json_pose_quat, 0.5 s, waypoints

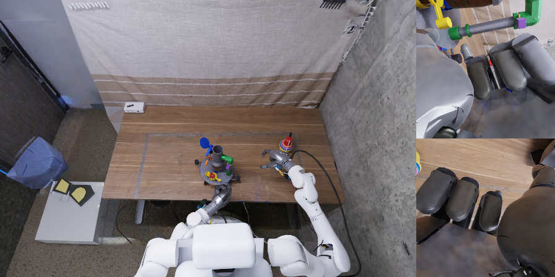R 491 -256 210, 9 45 -89, -96 28 5, 58, tips -56 -131 234, -55 -198 235, -22 -142 136, 2 -144 130, 17 -149 127. L 388 -17 132, 93 19 -32, 31 -87 38, 35, tips -74 148 215, -73 192 216, -40 150 120, -16 154 117, 1 158 112. Camera -108 40 1402, 54 1 -84, -1 -100 -2
{"right": {"position": [0.491, -0.256, 0.210], "rotation": [0.172, -0.577, 0.782, 0.158], "gripper": 0.058, "thumb": [-0.056, -0.131, 0.234], "index": [-0.055, -0.198, 0.235], "middle": [-0.022, -0.142, 0.136], "ring": [0.002, -0.144, 0.130], "little": [0.017, -0.149, 0.127]}, "left": {"position": [0.388, -0.017, 0.132], "rotation": [0.061, 0.773, 0.245, 0.582], "gripper": 0.035, "thumb": [-0.074, 0.148, 0.215], "index": [-0.073, 0.192, 0.216], "middle": [-0.040, 0.150, 0.120], "ring": [-0.016, 0.154, 0.117], "little": [0.001, 0.158, 0.112]}}

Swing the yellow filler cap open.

{"right": {"position": [0.491, -0.255, 0.210], "gripper": 0.060}, "left": {"position": [0.410, -0.014, 0.123], "rotation": [0.064, 0.775, 0.252, 0.576], "gripper": 0.029, "thumb": [-0.073, 0.149, 0.214], "index": [-0.072, 0.190, 0.216]}}
